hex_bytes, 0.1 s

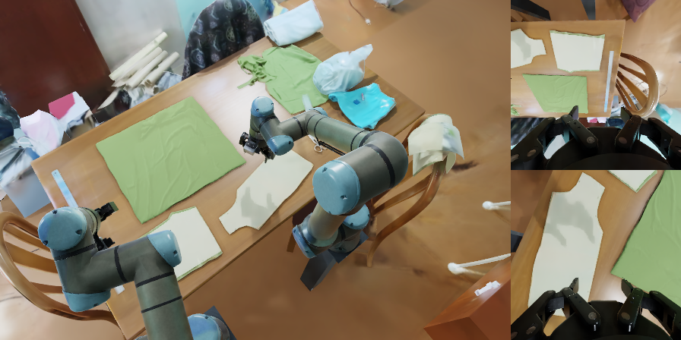R 3 1172 753, -8 100 2, -89 -8 46, 87. L -435 857 343, -29 87 39, -80 1 -60, 88. Camera 1276, 0 86 50, 100 0 0

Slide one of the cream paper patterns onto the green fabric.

85D7EA88182D7FC87C00A800800800800800800000
